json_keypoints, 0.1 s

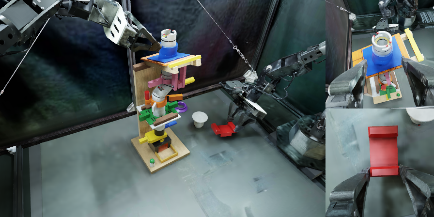R 167 -276 54, -5 57 -82, 95 -23 -22, 45. L 230 2 400, -5 -86 -50, -100 6 0, 57. Camera -225 189 633, 67 -32 -67, -42 -91 1
{"right": {"points": [173.3, -344.8, 152.1, 136.3, -268.3, 61.3, 198.1, -283.7, 46.6]}, "left": {"points": [236.5, 105.8, 460.3, 191.9, 4.2, 400.5, 268.9, -0.1, 400.2]}}

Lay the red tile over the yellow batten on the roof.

{"right": {"points": [185.9, -332.6, 167.6, 181.5, -258.1, 73.0, 200.7, -262.9, 70.5]}, "left": {"points": [236.6, 105.7, 460.2, 191.4, 4.2, 400.4, 269.3, -0.3, 400.0]}}
